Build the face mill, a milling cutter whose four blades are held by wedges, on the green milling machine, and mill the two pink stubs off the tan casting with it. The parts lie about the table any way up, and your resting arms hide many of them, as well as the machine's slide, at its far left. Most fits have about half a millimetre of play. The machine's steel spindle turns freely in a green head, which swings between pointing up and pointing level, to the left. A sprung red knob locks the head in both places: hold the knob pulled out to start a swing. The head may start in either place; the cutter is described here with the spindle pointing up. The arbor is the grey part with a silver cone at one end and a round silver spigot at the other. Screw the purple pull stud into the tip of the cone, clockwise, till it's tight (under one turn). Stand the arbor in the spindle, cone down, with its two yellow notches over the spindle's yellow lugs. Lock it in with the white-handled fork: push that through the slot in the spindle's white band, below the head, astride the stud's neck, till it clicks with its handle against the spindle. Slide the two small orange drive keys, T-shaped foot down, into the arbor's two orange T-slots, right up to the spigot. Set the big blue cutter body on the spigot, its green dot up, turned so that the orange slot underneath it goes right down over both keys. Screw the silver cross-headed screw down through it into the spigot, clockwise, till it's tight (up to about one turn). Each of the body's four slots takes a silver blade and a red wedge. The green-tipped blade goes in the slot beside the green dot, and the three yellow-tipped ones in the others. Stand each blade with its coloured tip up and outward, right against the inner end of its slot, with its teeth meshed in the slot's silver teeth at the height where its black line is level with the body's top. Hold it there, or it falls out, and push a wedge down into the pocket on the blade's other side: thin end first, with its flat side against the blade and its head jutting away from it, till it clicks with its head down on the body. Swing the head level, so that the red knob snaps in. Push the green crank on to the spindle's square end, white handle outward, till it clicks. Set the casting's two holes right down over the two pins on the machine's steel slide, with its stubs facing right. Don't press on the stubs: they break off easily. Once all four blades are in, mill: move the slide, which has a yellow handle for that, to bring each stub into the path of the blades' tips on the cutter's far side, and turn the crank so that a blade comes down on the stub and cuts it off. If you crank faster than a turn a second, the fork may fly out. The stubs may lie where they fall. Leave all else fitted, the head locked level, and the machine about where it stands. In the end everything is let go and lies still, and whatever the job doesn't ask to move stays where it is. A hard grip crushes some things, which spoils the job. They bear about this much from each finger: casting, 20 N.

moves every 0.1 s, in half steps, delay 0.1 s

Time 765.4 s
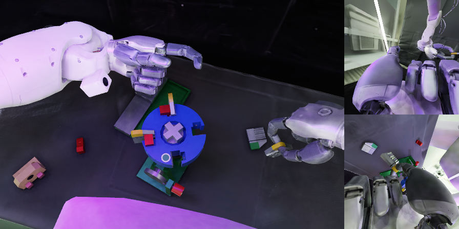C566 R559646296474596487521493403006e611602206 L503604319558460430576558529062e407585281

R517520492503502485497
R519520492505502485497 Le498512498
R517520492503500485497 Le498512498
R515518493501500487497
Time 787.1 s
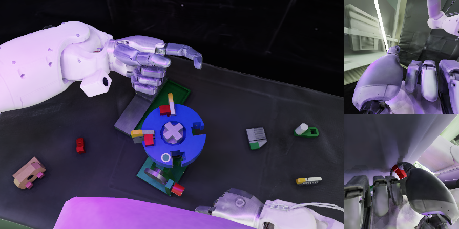C566 R522692257450582472549500413015e608607213 L503604319558460430576558529062e406589280

hold
hold
R498488502 L500500500504498501500
R499476504 L500500500507496503500
R501472506500502500490 L498500500508496500500
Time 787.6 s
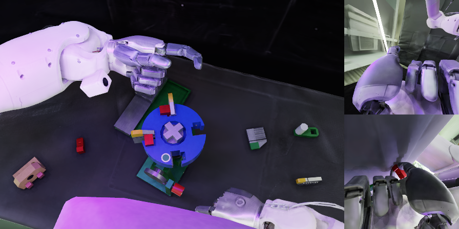C566 R522691257450581471550500413015e608607213 L503605319559461429575558531062e406589280

R501472504 L498500500509496502500
R501472504500502500490 L500502500509496502500
R501474506 L500502500509496502500
R501474506502502502490 L498502500509496502500
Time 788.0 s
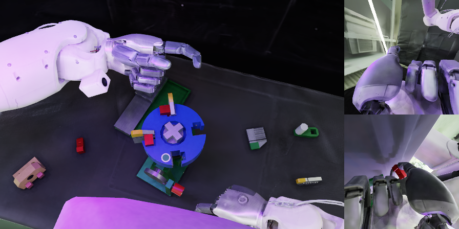C566 R522684258449581472549500413015e609604211 L503605319562466429573557536062e404588279

R501478504 L498500500509496502500
R502480508500504500490 L500500500507496503474
R501476512 L500500502509496502474
R501476512502504502490 L498500502509494502493
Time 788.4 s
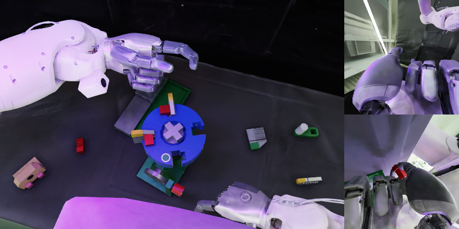C566 R522679260448581473547501412015e610602209 L503605319564471429571557542042e403588278

R501476512 L498500500509494502500
R501474514500504500490 L498500500509496502500
R501474512500504500490 L500500500509496502500
R501476512502504502490 L500500500511496502500
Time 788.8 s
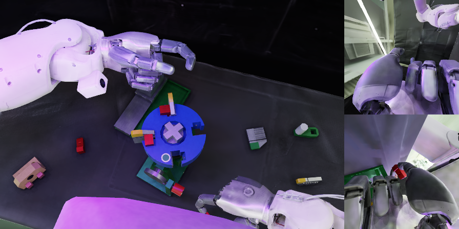C566 R522674262447581475545502411015e611600208 L503605319567476430569555547036e401587277

R500480510 L498500500509496502500
R501480512502504500490 L498500500507496503500
R501478514 L500500500509496502500
R501476514500504502490 L500500500509496502500
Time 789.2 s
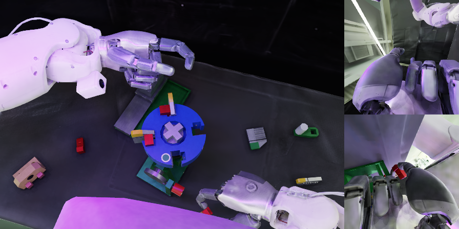C566 R522669265446581478542503409015e612599207 L502605319569482430566553552036e400587276

R499476513 L498500500509494502500
R499476513502504502490 L498500500511494502500
R501476514 L498500502511496502500
R501476514502504502490 L500500502509496502500
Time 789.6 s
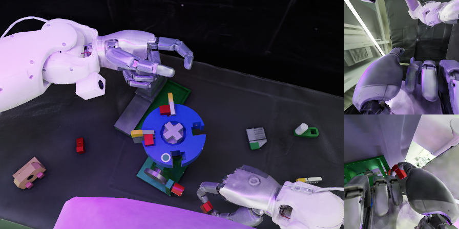C566 R522664268444580480540505408015e612598206 L502606319572487432564551558036e398586275

R501480512 L500500500506496501500
R501480512500504500490 L498500500507496503500
R501476512500506502490 L498500500509496502500
R501476514 L498500500511496502500
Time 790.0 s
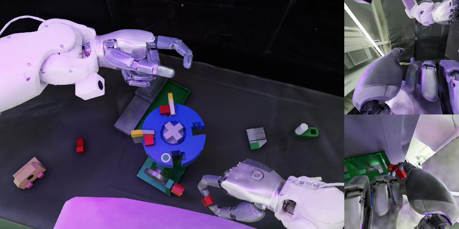C566 R522659270443580482537506407015e612596206 L502606319574492434561549562036e397586275

R499476515502504500490 L500500500511496502500
R499476515502504502490 L500500500509496502500
R501476514502504502490 L498500500509496502500
R501476514502504500490 L498500500509494502500
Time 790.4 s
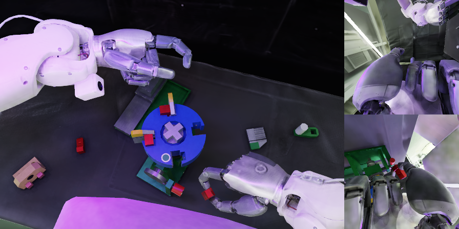C566 R522654273441580485534507406015e613595205 L502606319576497435559546567036e396585274

R500482510 L500500500509496502500
R500482510500504502490 L500500500509496502500
R499478515 L498500500509496502500
R500476516502504502490 L498500502509496502500
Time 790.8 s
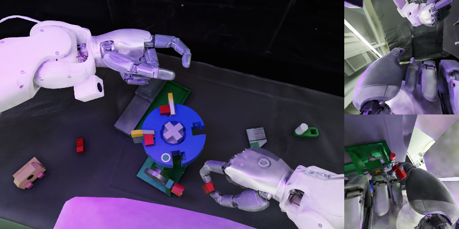C566 R522650276441579487532508406015e613594205 L502606319578502438556543571036e394585273

R500476516502506502490 L500500502509496502500
R501476514 L498500500509496502500
R501476514502504502490 L498500500511494502500
R499476515502506502490 L500500500511494502500
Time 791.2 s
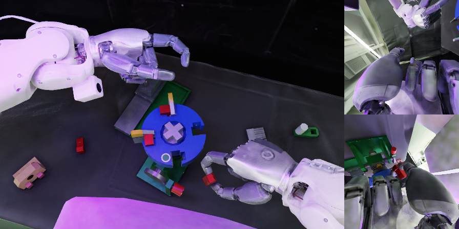C566 R522645279440579489529509405015e613593206 L502606319580506440553540575036e393584272

R501480512 L500500500507496503500
R501482514500504500490 L498500500507496503500
R500480516502504502490 L498500500509496502500
R500480516502504502490 L498500500511496502500
